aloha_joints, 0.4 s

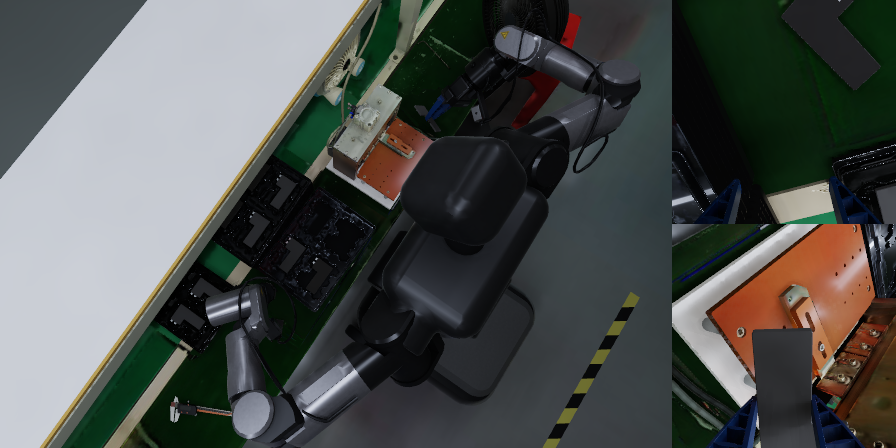R joints 44 -70 -26 -103 55 -67 -93, 199 -365 195, 25 65 -72, 36 63 69, 31. L joints -51 86 -70 -109 -98 -59 69, 312 346 123, 0 -2 -100, 30 95 -2, 49. Camera 139 212 1341, 9 -14 -99, -82 -57 0
[-0.896, 1.495, -1.217, -1.906, -1.711, -1.037, 1.207, 0.49, 0.767, -1.229, -0.455, -1.796, 0.953, -1.177, -1.620, 0.31]

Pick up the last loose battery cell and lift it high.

[-0.696, 1.474, -1.164, -1.799, -1.790, -0.934, 0.787, 0.50, 0.787, -1.300, -0.421, -1.988, 0.828, -1.157, -1.309, 0.20]
